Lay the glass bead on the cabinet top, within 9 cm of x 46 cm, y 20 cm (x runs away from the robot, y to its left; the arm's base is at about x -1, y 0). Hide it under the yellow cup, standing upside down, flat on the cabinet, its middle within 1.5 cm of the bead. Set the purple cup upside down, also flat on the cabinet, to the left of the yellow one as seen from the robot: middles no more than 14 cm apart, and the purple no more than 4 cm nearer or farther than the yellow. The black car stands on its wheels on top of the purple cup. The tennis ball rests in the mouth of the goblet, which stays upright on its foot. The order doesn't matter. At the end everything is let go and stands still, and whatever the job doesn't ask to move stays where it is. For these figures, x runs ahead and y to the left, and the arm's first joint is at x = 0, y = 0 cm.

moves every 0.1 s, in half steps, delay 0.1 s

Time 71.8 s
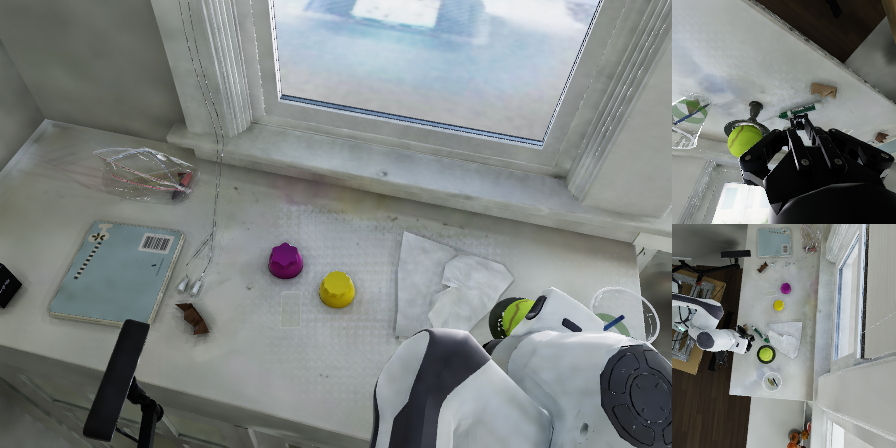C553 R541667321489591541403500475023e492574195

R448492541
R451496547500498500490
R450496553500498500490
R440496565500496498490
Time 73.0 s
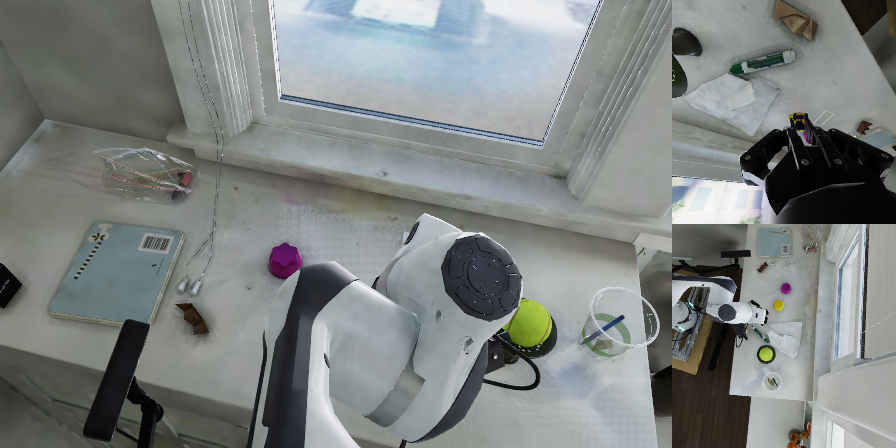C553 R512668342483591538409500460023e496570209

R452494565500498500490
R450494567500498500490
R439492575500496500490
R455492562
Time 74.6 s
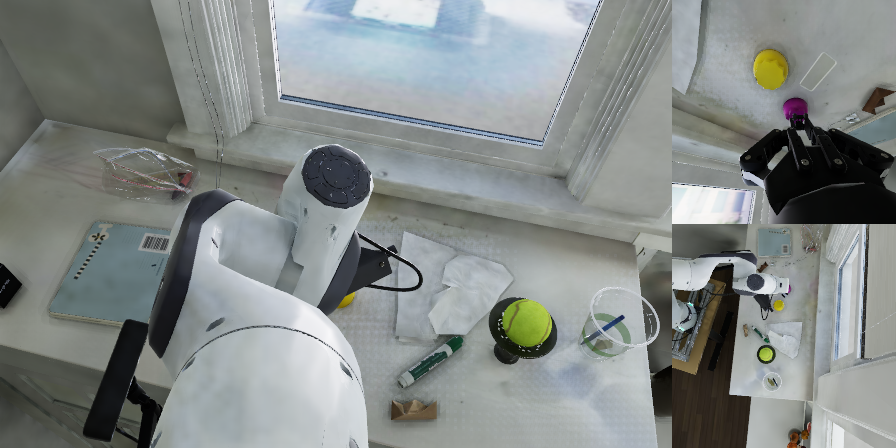C553 R482676370479591535414500449023e491570239

R486504529
R492504524
R493506521
R493508519
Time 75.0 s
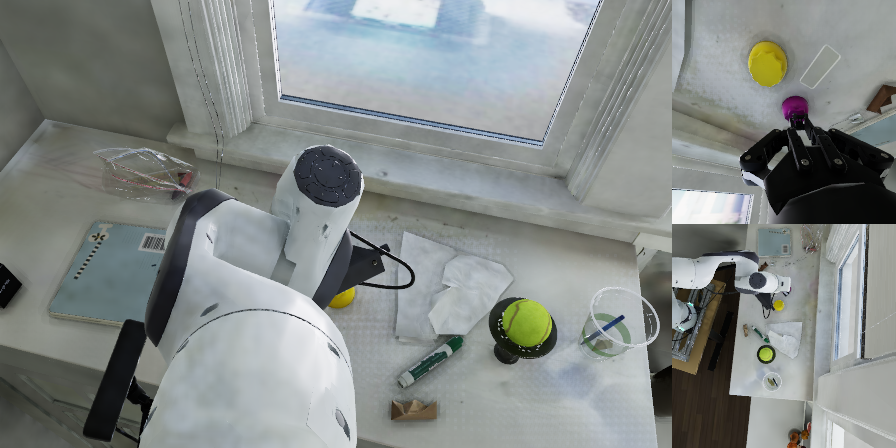C553 R481678371479591535414500450023e490571241

R493508519
R493504519
R495498517
R495494517
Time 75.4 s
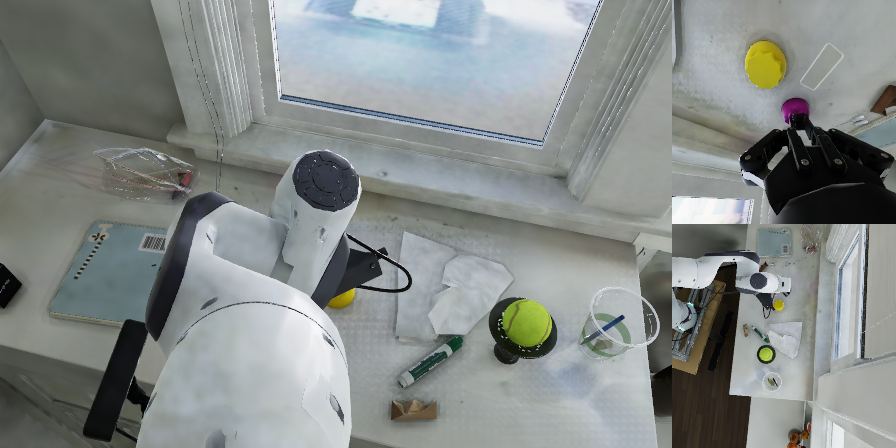C553 R481680371480591535413499450023e490571243

R496490515
R496490515
R496490515
R496492513
R498494511
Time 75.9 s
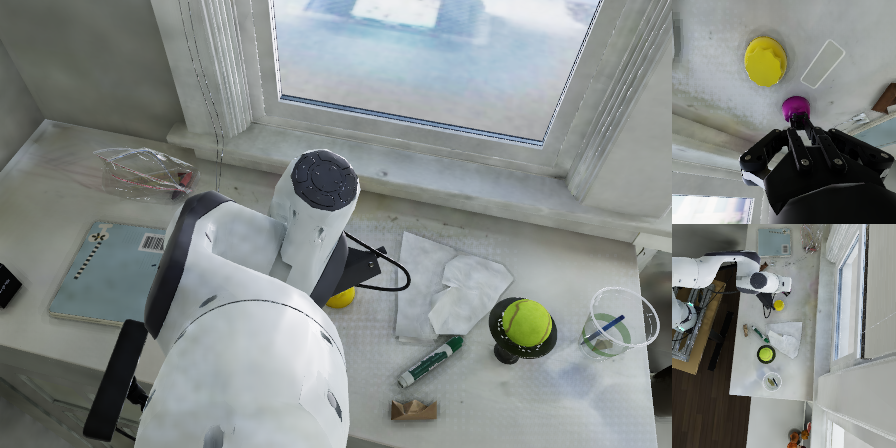C553 R480679372479591536413500451023e490571243

R499498506
hold
hold
hold
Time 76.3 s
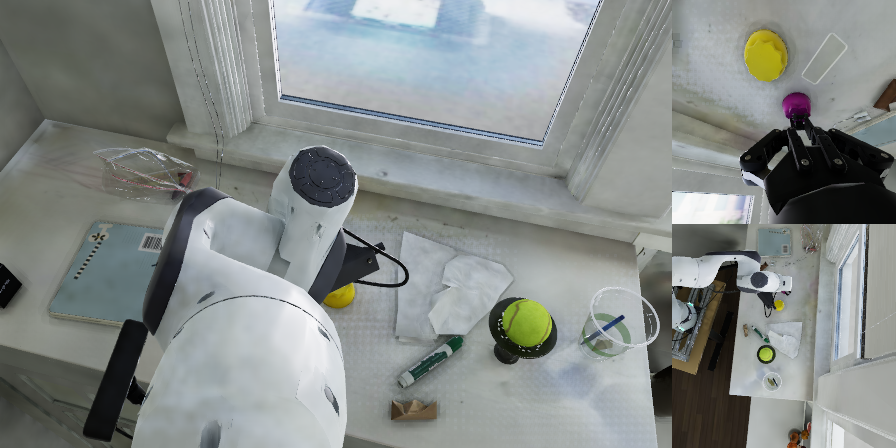C553 R480679373479591536413500451023e489571244

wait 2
R505500495
R507502491
R507502491
R507502491
R505502491
R505502491
R505502491
R503500491
R501498492
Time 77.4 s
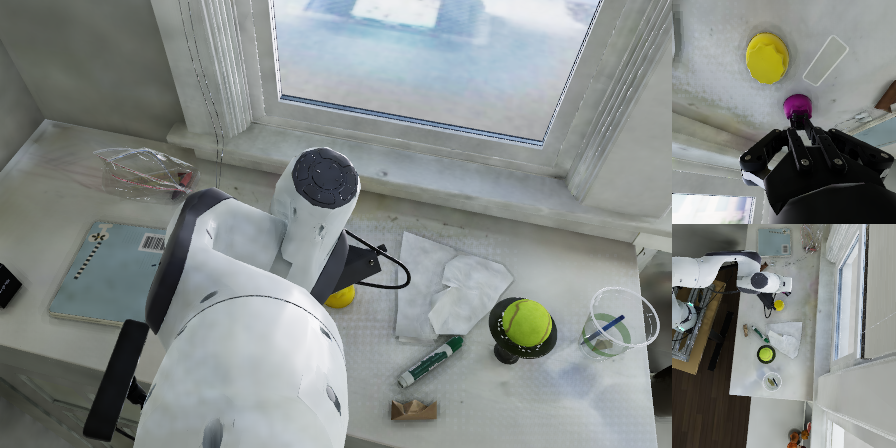C553 R481679373480591536413500451023e490571244

R499496494
R499496494
R499494496
R499496496
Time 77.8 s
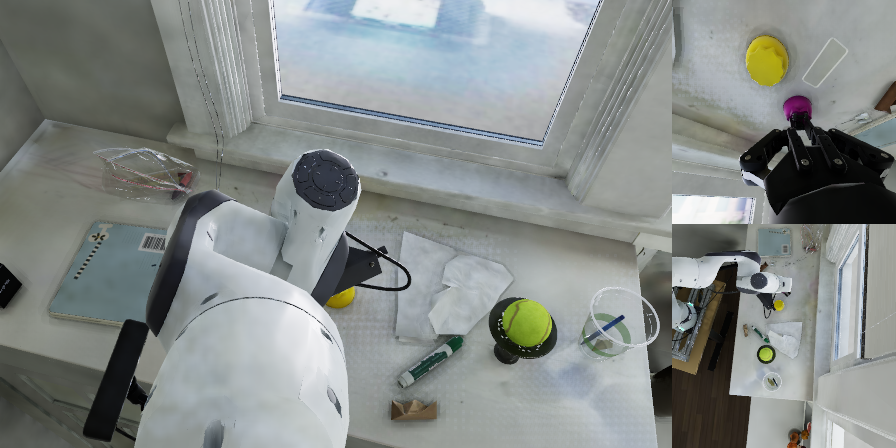C553 R481679373480591536413500451023e490571243

hold
hold
hold
hold
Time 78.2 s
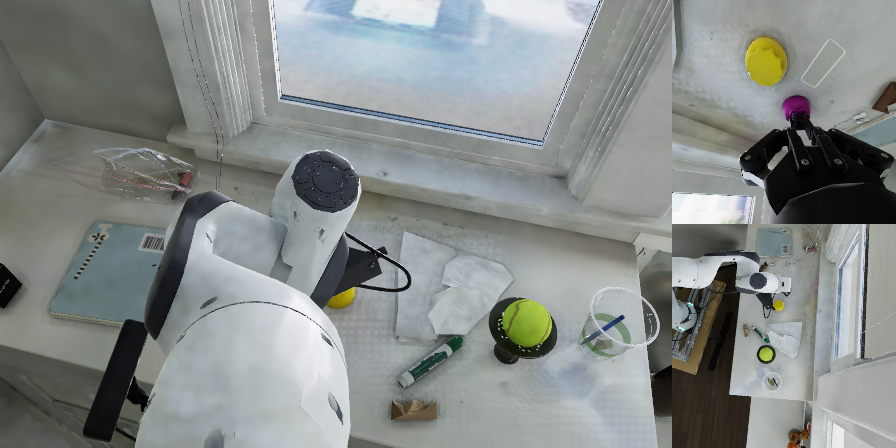C553 R481679372479591536413500451023e490571243

hold
R500504502
R500508502
R500506502500500500522
R500506502500500500522
R499504504500500502522
R499502504500500502513
